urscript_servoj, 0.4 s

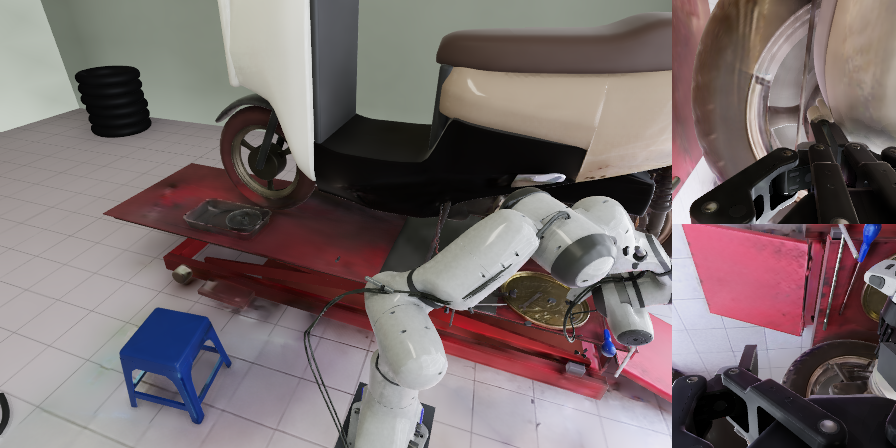R joints -3 -63 -7 -160 -3 125 -7, 348 -382 397, 49 1 -87, 0 100 2, 89. L joints -57 44 8 -96 118 117 -54, 639 -166 185, 100 1 -1, 1 -10 99, 8. Camera -527 258 900, 78 31 -54, 37 -93 0
servoj([-0.0460, -1.1077, -0.1285, -2.7858, -0.0484, 2.1854, -0.1293]) # right
rq_move(0) # right
servoj([-1.0001, 0.7746, 0.1396, -1.6784, 2.0561, 2.0471, -0.9413]) # left
rq_move(231) # left

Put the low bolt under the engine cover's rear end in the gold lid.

servoj([-1.0588, 0.6700, 0.1030, -1.8683, 2.0364, 1.9643, -0.9516]) # left
rq_move(255) # left
